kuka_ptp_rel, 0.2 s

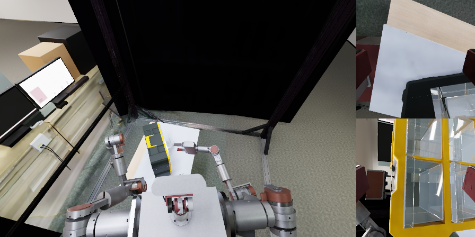R joints 124 -90 -101 -61 78 65 3, 560 -4 298, 30 92 -24, 9 -27 -96, 84. L joints -120 -106 84 -104 23 132 -79, 464 431 270, -1 -1 -100, 100 4 -2, 84. Camera -121 0 1387, 67 -2 -74, -6 -100 -3

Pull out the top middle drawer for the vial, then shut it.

R: PTP_REL {A1 1.40, A2 -2.45, A3 -2.67, A4 7.14, A5 7.29, A6 -8.26, A7 0.01}
